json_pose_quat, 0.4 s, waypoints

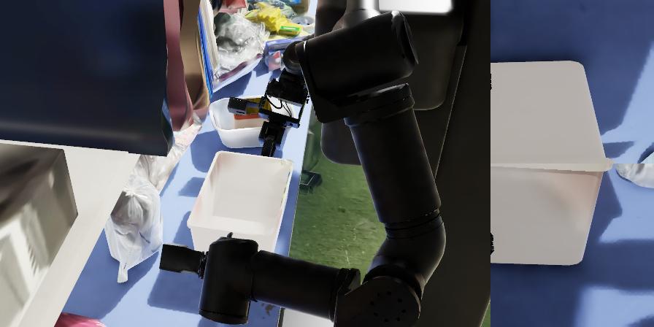R 174 -160 41, 19 74 -64, -1 -66 -75, 0. L 191 110 39, 8 -76 -64, -8 -65 76, 0. Camera 44 969 957, 12 -78 -61, -99 -15 0
{"right": {"position": [0.174, -0.160, 0.041], "rotation": [0.412, -0.906, 0.045, -0.087], "gripper": 0.000}, "left": {"position": [0.191, 0.110, 0.039], "rotation": [0.420, 0.906, -0.021, 0.053], "gripper": 0.000}}

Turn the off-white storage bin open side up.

{"right": {"position": [0.171, -0.163, 0.044], "rotation": [0.420, -0.903, 0.045, -0.082], "gripper": 0.038}, "left": {"position": [0.189, 0.114, 0.043], "rotation": [0.427, 0.903, -0.023, 0.051]}}
